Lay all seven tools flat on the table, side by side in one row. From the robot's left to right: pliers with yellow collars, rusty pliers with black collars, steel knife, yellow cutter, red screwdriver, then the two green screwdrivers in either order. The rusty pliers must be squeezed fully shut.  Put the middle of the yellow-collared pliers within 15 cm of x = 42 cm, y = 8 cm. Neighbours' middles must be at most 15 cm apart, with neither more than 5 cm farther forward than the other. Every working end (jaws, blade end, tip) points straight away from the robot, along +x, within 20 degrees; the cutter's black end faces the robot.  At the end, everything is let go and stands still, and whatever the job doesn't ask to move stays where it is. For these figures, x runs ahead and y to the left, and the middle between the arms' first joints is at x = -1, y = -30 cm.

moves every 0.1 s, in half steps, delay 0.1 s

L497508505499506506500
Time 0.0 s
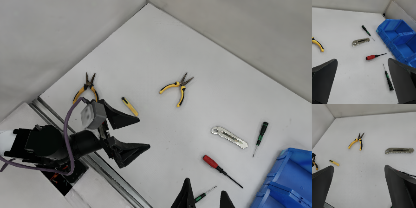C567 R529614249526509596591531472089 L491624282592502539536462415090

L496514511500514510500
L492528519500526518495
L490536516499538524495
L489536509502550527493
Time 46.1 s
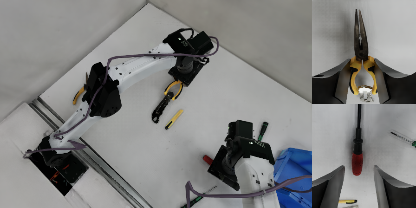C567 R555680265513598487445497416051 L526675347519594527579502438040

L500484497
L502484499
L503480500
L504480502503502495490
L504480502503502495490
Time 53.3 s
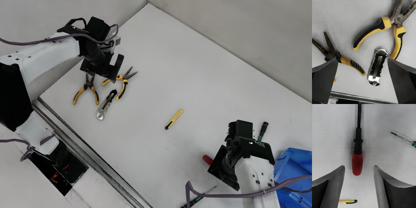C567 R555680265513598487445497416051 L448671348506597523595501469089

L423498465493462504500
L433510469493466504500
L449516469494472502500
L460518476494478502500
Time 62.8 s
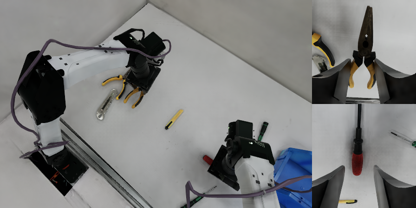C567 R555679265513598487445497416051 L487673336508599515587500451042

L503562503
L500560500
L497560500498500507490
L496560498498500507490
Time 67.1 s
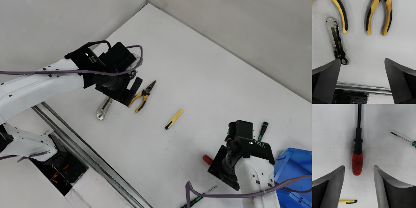C567 R555679265513598487445497416051 L467659322514595529588501452078

L482468497514504491500
L483474495511504494500
L486476499511504494500
L486478499510504497500
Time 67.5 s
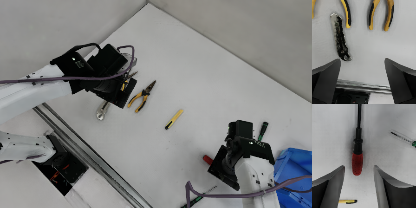C567 R555679265513598487445497416051 L465656320517593533588501452078

L483478498510504497500
L485478497510504497500
L489482499509504498500
L490484500506504498500
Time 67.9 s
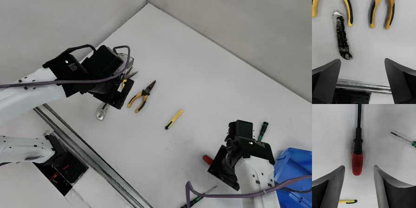C567 R555679265513598487445497416051 L463654319518592535588501452078

L494488502504504499500
L495488504504504499500
L497488503504504499500
L497488503504504499500
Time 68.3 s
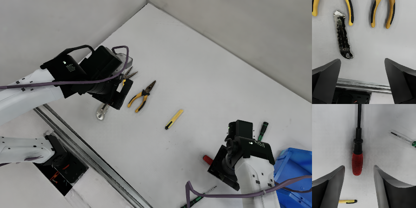C567 R555679265513598487445497416051 L463654319518592535588501452078

L497490503504504499500
L497490503
L498494504
hold
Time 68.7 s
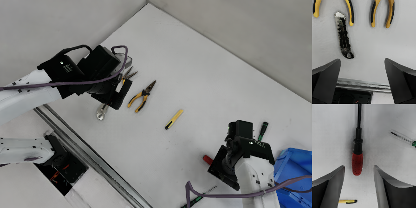C567 R555679265513598487445497416051 L463653319520591536587501450078

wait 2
R498504504
R497510505
R495514509500498500500
R496516511
R494520512500498500500
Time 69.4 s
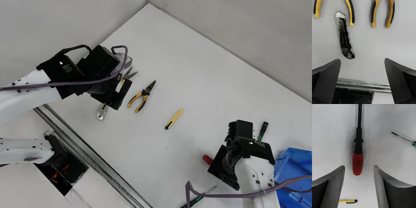C567 R555679266513598488445497416051 L462653319519591537587502450078

R493524513
R491528515500496500500
R489530514
R490536510
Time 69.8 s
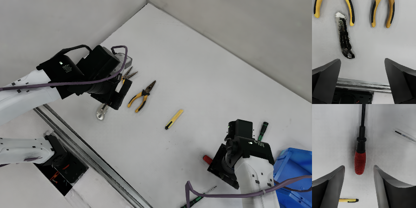C567 R555680267514599490446499416051 L462653319519591537587502450078

R491540505496496501500
R493542501494498502500
R493544498494498502500
R492546496493498501500
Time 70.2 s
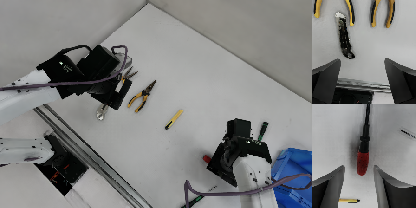C567 R555682269514599491446500416051 L462653319519591537587502450078

R492546496493498501500
R492546496494498502500
R492546496494498502500
R493546495494498502500
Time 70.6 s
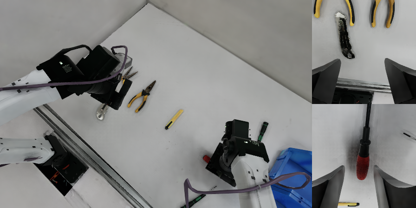C567 R554684268514599491446500416051 L462653319519591536587502450078

R493546498494498502500
R495546497494498502500
R493544495494498502500
R492546494494498502500
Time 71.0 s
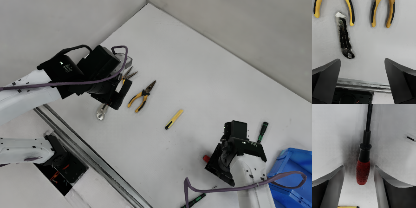C567 R554687269514599491446500416051 L462653319519591536587502450078

R492546494494498502500
R500500500500500500500
R500500500
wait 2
R500502503500500500460
R500502503500500500460
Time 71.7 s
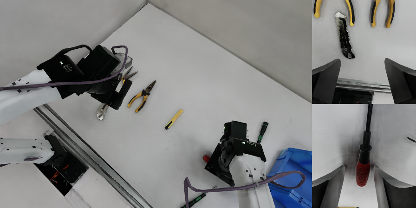C567 R554687269514599491446500416040 L463653319519591536587502450078

R500502503500500500460
R500502503500500500479
R500502503500500500479
R500502503500500500479
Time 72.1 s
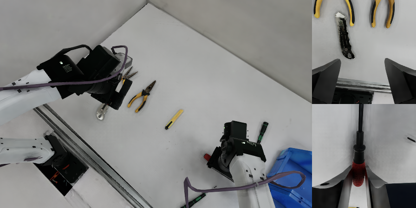C567 R554687269514599491446500416022 L463653319519591536587502450078

R500486503
R500470503
R500444503
R500422503
R499434498
R496450493
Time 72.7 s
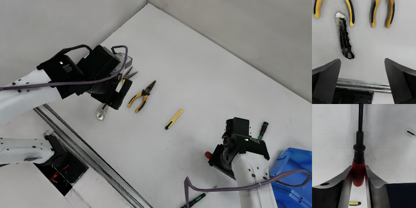C567 R555681271514599491446500416022 L463653319519591536587502450078

R497470487
R497478490
R499480496
R499478498
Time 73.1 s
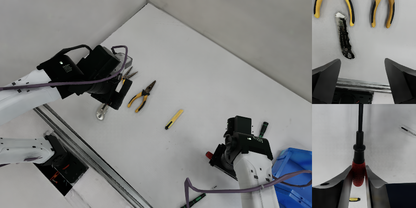C567 R555679269514598489446498416022 L463653319519591536587502450078

R500480500
R500482503
R500490503
hold
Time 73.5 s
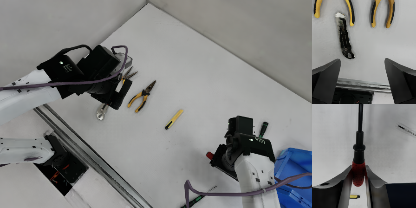C567 R555677269514599491446500416022 L463653319519591536587502450078

hold
R500504500
R500504500
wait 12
R495502504500492500490
R491500508500484500490
R484498515500468500490
R478494523500456500490
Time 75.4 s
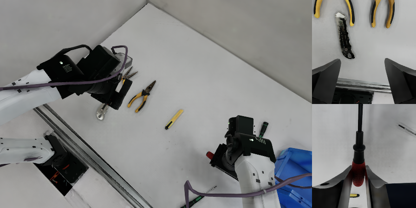C567 R554676269514599491450500414022 L463653319519591537587502450078

R476492530500446500490
R474496531497442500490
R475504526494440499490
R475508523494438499490
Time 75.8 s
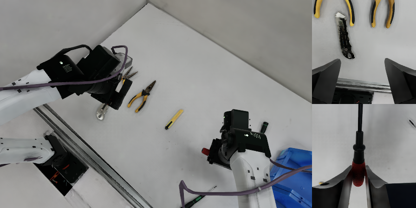C567 R550674274516599497469502405022 L463653319519591537587502450078

R474508519493438498490
R474506521494438499490
R475508526494436499490
R475510526494436499490
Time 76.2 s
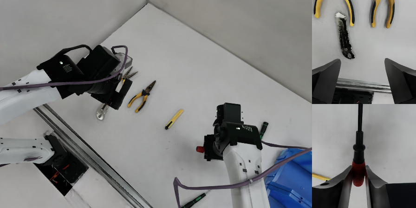C567 R545673278516599502500502400022 L463653319519591537587502450078

R475512523494436499490
R472512520494436499490
R471512524494436499490
R470510527496436501490
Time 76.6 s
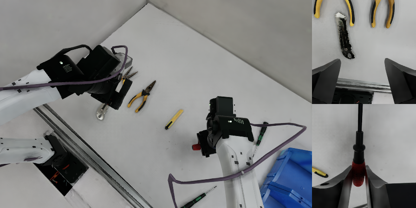C567 R542674281517598505528500404022 L463653319519591537587502450078

R469512528496436501490
R469512522496436501490
R469512522496436501490
R468512524496436501490
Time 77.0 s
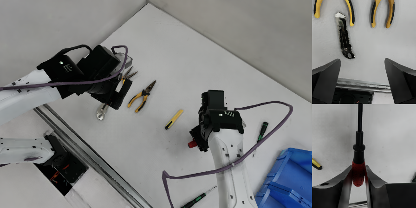C567 R538674285516598508551499414022 L463653319519591537587502450078

R469512525496440501490
R471514524496442501490
R474520519496448501490
R477526516497452503490
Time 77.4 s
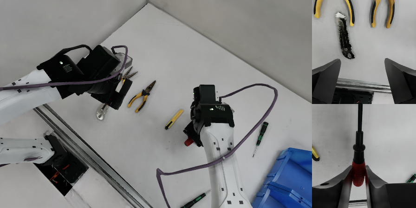C567 R533675288514598512574498433022 L463653319519591537587502450078

R483544511497466503490
R487556513498476504490
R491558515500486503490
R492560509500490503490
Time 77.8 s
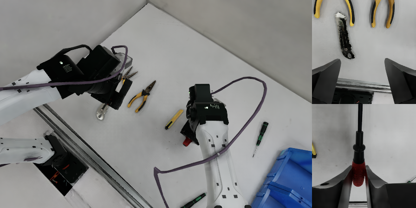C567 R532678289512598513582497443022 L463653319519591537587502450078

R493558504498492504490
R491552502498494504490
R491548505
R493550504
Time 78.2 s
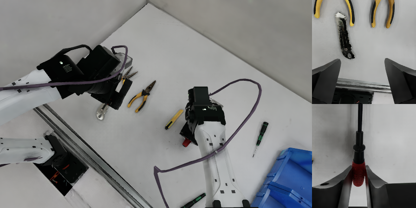C567 R532682289512598513583497444022 L463653319519591537587502450078

R493552501
R492552499
R493544501
R493526501498496504536
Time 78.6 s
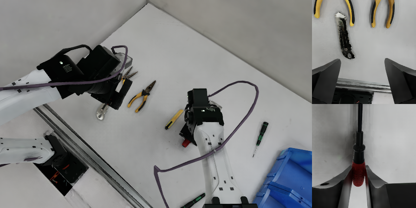C567 R532686290512598513583497444022 L463653319519591537587502450078

R493508501498496504537
R493506498497496503534
R493506498
R493506501
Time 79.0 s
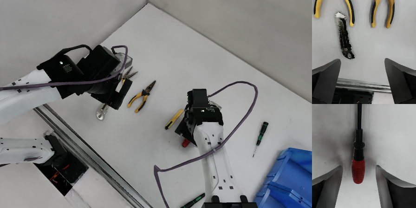C567 R532686289512599512583497444058 L463653319519591537587502450078

R494506502
R493506504
R494506505
R493508504
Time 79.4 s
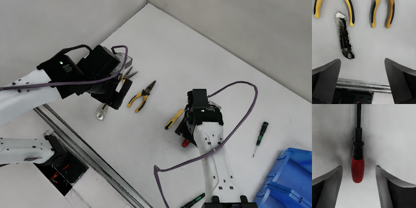C567 R532686289511599512584497445058 L463653319519591537587502450078

R496508501
R497506500
hold
hold
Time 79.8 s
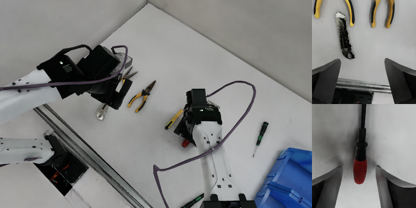C567 R531686289510599512584498446058 L463653319519591537587502450078

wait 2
R501476502
R501452502
R514416501503502497500
R527392498506502495500
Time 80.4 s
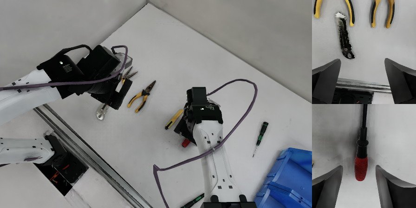C567 R531682291510599513584499446058 L463653319519591537587502450078

R558410492510502490500
R585428490513502484500
R606442491518502478500
R596452494516504479500
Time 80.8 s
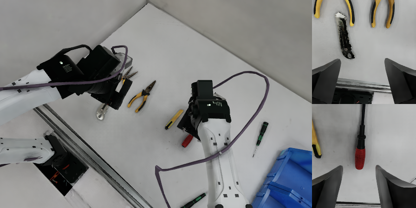C567 R537674291513598517585498447058 L463653319519591537587502450078

R597460501521502478493
R596468510525500477493
R603472509527500476494
R587468512526500479500
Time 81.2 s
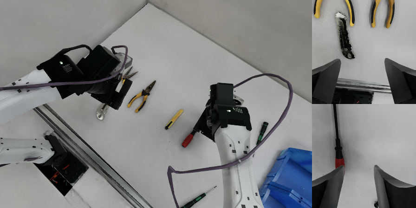C567 R549673290520596522584495447052 L463653319519591537587502450078

R598460518529502476500
R602460520531502475500
R610462518533502473500
R594462517529502476500
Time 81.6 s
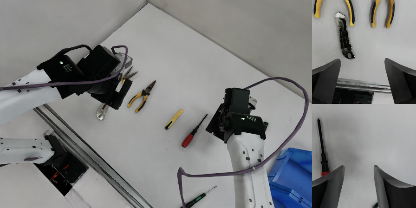C567 R561673292526592530584493446052 L463653319519591537587502450078

R596460517531502475494
R599456520531500472494
R609456520533500471495
R589456518529500476500
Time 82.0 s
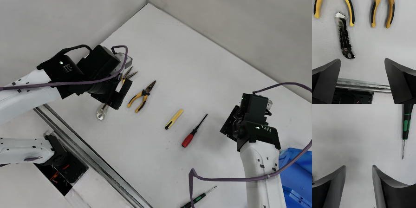C567 R573673293533586538584492446046 L463653319519591537587502450078

R598458516531502475500
R601460516533502473500
R602462517534500472500
R591458516531502475500
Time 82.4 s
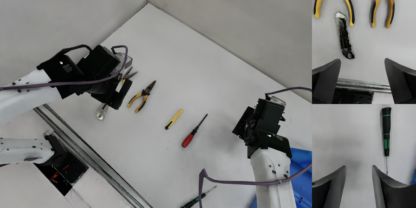C567 R586675294540580544583489445046 L463653319519591537587502450078

R575466519528500477495
R558476520526500481495
R547488516523500484500
R539496512520500486500
